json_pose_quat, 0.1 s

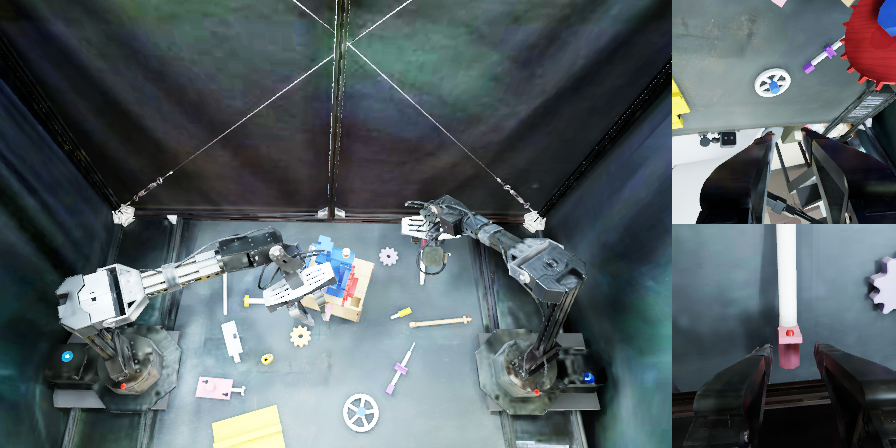R 345 -258 40, 2 0 -100, 8 100 0, 32. L 68 30 233, -35 -38 -85, 36 -90 25, 20. Camera -214 21 1231, 45 -3 -89, 0 -100 3
{"right": {"position": [0.345, -0.258, 0.040], "rotation": [0.009, 0.039, 0.999, -0.001], "gripper": 0.032}, "left": {"position": [0.068, 0.030, 0.233], "rotation": [0.167, 0.950, 0.154, -0.212], "gripper": 0.020}}

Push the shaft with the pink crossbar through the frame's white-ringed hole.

{"right": {"position": [0.342, -0.261, 0.038], "rotation": [0.007, 0.039, 0.999, -0.003], "gripper": 0.033}, "left": {"rotation": [0.167, 0.950, 0.154, -0.213]}}
